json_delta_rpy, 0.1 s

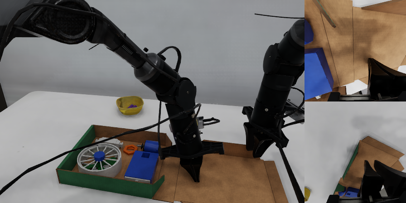R 354 -219 64, -1 7 -100, -92 -39 -2, 20. L 290 -87 16, -2 -28 -96, -1 -96 28, 0. Camera -167 -73 435, 88 18 -45, 20 -98 0

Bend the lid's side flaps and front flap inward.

{"right": {"position": {"x": -5.9, "y": -11.4, "z": -1.8}, "rotation": {"roll": 1.4, "pitch": -1.3, "yaw": 8.4}, "grip": 0.11}, "left": {"position": {"x": 0.0, "y": 0.0, "z": 0.6}}}
